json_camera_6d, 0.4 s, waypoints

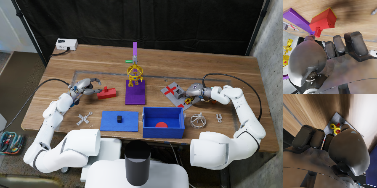R 295 41 1552, -21 57 79, 55 74 -39, 25, tips 11 -142 238, 15 -180 241, 17 -136 140, 37 -141 133, 51 -143 120. L -247 -39 1503, 73 22 65, -24 -81 54, 33, tips -38 142 238, -36 183 239, -8 145 143, 13 145 141, 30 153 122. Camera 1292, 1 -59 -81
{"right": {"position": [0.295, 0.041, 1.552], "rotation": [0.810, -0.353, 0.468, 0.548, 0.740, -0.390], "gripper": 0.025, "thumb": [0.011, -0.142, 0.238], "index": [0.015, -0.180, 0.241], "middle": [0.017, -0.136, 0.140], "ring": [0.037, -0.141, 0.133], "little": [0.051, -0.143, 0.120]}, "left": {"position": [-0.247, -0.039, 1.503], "rotation": [-0.640, 0.549, 0.537, -0.236, -0.806, 0.543], "gripper": 0.033, "thumb": [-0.038, 0.142, 0.238], "index": [-0.036, 0.183, 0.239], "middle": [-0.008, 0.145, 0.143], "ring": [0.013, 0.145, 0.141], "little": [0.030, 0.153, 0.122]}}

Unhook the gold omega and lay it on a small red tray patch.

{"right": {"position": [0.295, 0.045, 1.557], "rotation": [0.812, -0.354, 0.465, 0.547, 0.741, -0.391], "gripper": 0.000, "thumb": [0.011, -0.142, 0.238], "index": [0.015, -0.180, 0.241], "middle": [0.017, -0.136, 0.140], "ring": [0.037, -0.141, 0.133], "little": [0.051, -0.143, 0.120]}, "left": {"position": [-0.247, -0.039, 1.503], "rotation": [-0.640, 0.549, 0.537, -0.236, -0.806, 0.543], "gripper": 0.035, "thumb": [-0.038, 0.142, 0.238], "index": [-0.036, 0.183, 0.239], "middle": [-0.008, 0.145, 0.143], "ring": [0.013, 0.145, 0.141], "little": [0.030, 0.153, 0.122]}}
